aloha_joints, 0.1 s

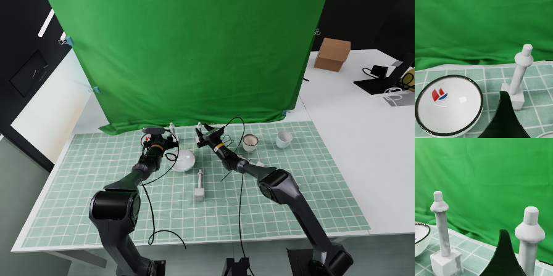R joints 34 150 -109 1 -40 -1, 577 95 122, 82 56 6, 56 -83 0, 45. L joints -4 102 -58 2 -15 -3, 508 261 153, 90 -7 -44, -7 -100 2, 45. Camera -84 70 855, 64 0 -77, -3 -100 -2
[-0.069, 1.787, -1.020, 0.028, -0.268, -0.057, 0.45, 0.595, 2.619, -1.896, 0.010, -0.707, -0.025, 0.45]

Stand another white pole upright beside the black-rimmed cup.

[-0.141, 1.781, -1.069, 0.006, -0.104, -0.101, 0.45, 0.583, 2.467, -1.745, 0.016, -0.595, -0.030, 0.45]
